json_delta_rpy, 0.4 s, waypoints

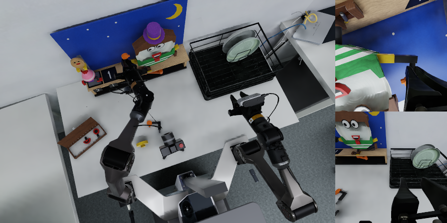R 218 -292 267, 88 0 -47, 1 -100 2, 35. L 518 107 267, 97 16 -18, -8 92 37, 10. Camera 23 72 1080, 26 -8 -96, -32 -95 0

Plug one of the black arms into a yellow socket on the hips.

{"right": {"position": {"x": 19.3, "y": 21.0, "z": 2.0}, "rotation": {"roll": -2.1, "pitch": 4.9, "yaw": 5.3}, "grip": 0.35}, "left": {"position": {"x": -2.2, "y": 2.0, "z": 2.5}, "rotation": {"roll": 0.1, "pitch": 0.0, "yaw": 0.4}, "grip": 0.34}}
